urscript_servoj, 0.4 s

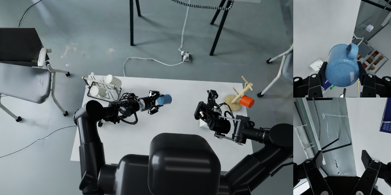R joints 92 -51 -22 116 -120 44 -29, 456 -250 241, 80 1 -60, -59 19 -79, 78. L joints -86 17 35 -74 -51 -15 -9, 462 -11 161, 43 -73 -52, 76 -2 65, 59. Camera -9 49 1222, 42 3 -91, 5 -100 -1
servoj([1.6004, -0.8875, -0.3797, 2.0231, -2.1017, 0.7707, -0.5069]) # right
rq_move(27) # right
servoj([-1.5083, 0.2984, 0.6094, -1.2998, -0.8952, -0.2536, -0.1592]) # left
rq_move(83) # left

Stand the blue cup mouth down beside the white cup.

servoj([1.5794, -1.0106, -0.4084, 2.0084, -2.0577, 0.8347, -0.5375]) # right
rq_move(25) # right
servoj([-1.5835, 0.3861, 0.8144, -1.2325, -0.3340, -0.4628, -0.2751]) # left
rq_move(203) # left
